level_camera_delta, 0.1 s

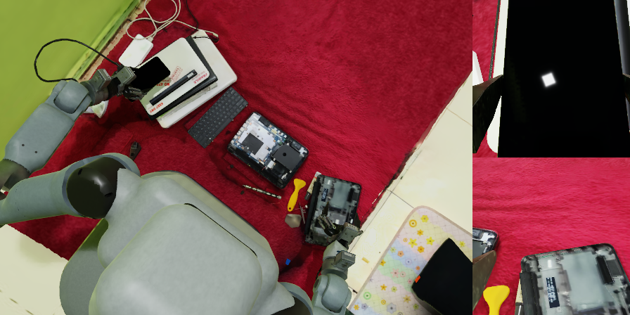R 352 1177 -124, 29 60 74, 93 2 -37, 101. L -325 1210 318, 48 78 39, 60 3 -80, 83. Camera 1384, 0 100 4, 100 0 0

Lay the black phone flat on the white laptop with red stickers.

L539516543501502499485
